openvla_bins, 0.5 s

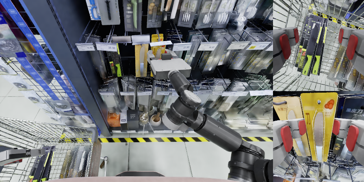R 120 -211 721, -9 -56 82, 100 -5 7, 62. L -639 395 792, -7 39 92, 96 -24 17, 106. Base. Camera 1461, -2 -64 -77

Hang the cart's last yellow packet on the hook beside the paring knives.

128 121 141 125 125 124 152 128 128 128 128 128 128 255 128 128 128
